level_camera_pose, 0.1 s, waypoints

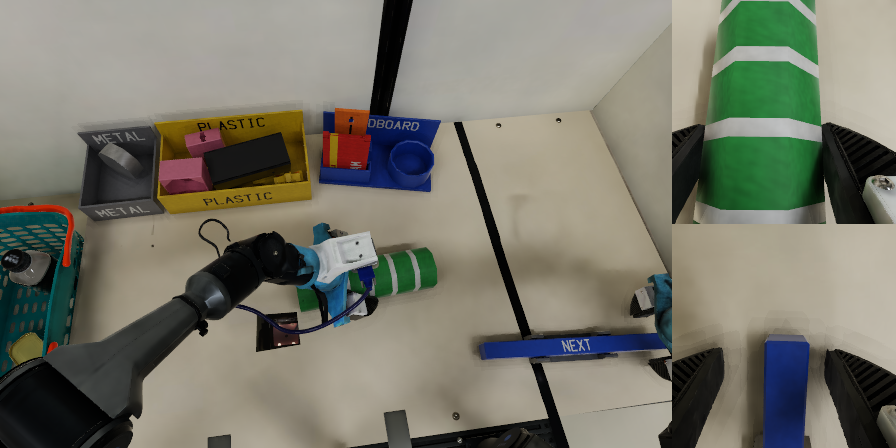R 547 681 105, 23 97 2, 7 1 -100, 67. L 63 667 201, 62 77 12, 19 0 -98, 68. Camera 706, 2 91 42, 100 -2 0
R637670276523597502507501400067 L516667300562577512519500402068

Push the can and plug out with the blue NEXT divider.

R639673273524597500503499400011 L515668300561578511519500402027
